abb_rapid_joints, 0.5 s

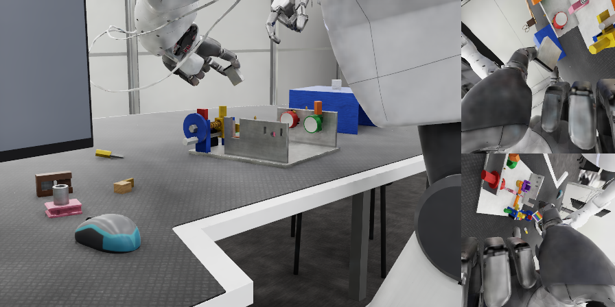R joints 122 -52 -36 78 -52 44 10, 460 -212 266, -51 41 -76, -86 -15 49, 56, tips -58 -64 198, -55 -131 199, -28 -79 94, -8 -80 88, 11 -86 81. L joints 73 -43 6 82 -57 16 0, 459 7 186, -42 -76 -49, 90 -26 -36, 38, tips -51 76 191, -51 126 193, -26 85 90, -5 87 85, 13 92 75. Camera -397 926 251, 67 -72 -20, -73 -68 0
T_ROB_R: MoveAbsJ [121.9,-51.7,-36.2,77.9,-52.0,44.4,9.9], vmax, fine, tool0;
T_ROB_R: g_MoveTo 55.6;
T_ROB_R: Set_thumb [-58.5,-63.7,198.5];
T_ROB_R: Set_index [-55.0,-130.5,198.7];
T_ROB_R: Set_middle [-28.1,-78.8,94.2];
T_ROB_R: Set_ring [-7.5,-80.3,88.3];
T_ROB_R: Set_little [11.3,-86.3,80.9];
T_ROB_L: MoveAbsJ [73.4,-43.2,6.0,81.7,-57.5,15.8,0.1], vmax, fine, tool0;
T_ROB_L: g_MoveTo 37.5;
T_ROB_L: Set_thumb [-51.3,76.0,191.5];
T_ROB_L: Set_index [-51.0,125.6,192.9];
T_ROB_L: Set_middle [-26.5,84.6,90.3];
T_ROB_L: Set_ring [-5.0,87.1,84.7];
T_ROB_L: Set_little [12.7,92.3,75.1];

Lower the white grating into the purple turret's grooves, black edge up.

T_ROB_R: g_MoveTo 58.3;
T_ROB_R: Set_thumb [-58.2,-64.4,198.4];
T_ROB_R: Set_index [-54.7,-129.7,198.6];
T_ROB_R: Set_middle [-28.1,-78.7,94.4];
T_ROB_L: MoveAbsJ [53.5,-40.5,24.9,100.0,-77.5,19.9,-17.7], vmax, fine, tool0;
T_ROB_L: g_MoveTo 24.4;
T_ROB_L: Set_thumb [-51.6,75.4,191.6];
T_ROB_L: Set_index [-51.2,126.0,193.0];
